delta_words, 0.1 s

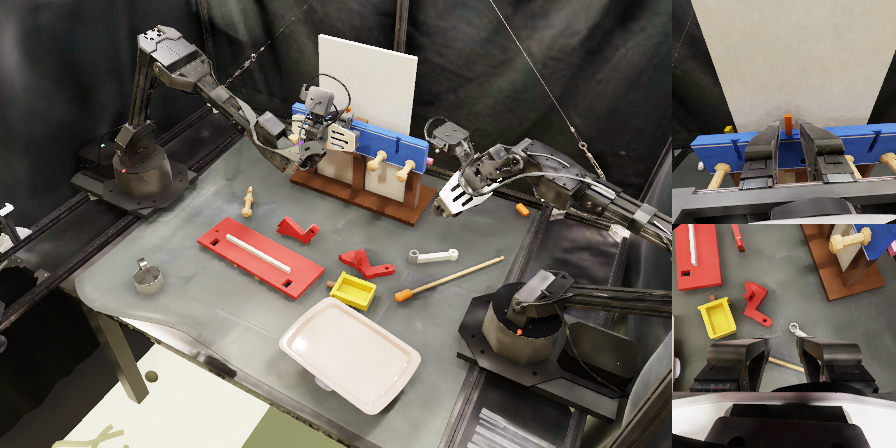R 197 641 745, -39 82 43, 72 -2 70, 24. L 24 618 1038, 49 -1 87, 87 1 -49, 19. Camera 855, 0 68 74, 100 0 0

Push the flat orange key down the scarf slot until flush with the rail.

R tipaway 0 open 1 L left 1 up 2 near 4 tipaway 0 open 1
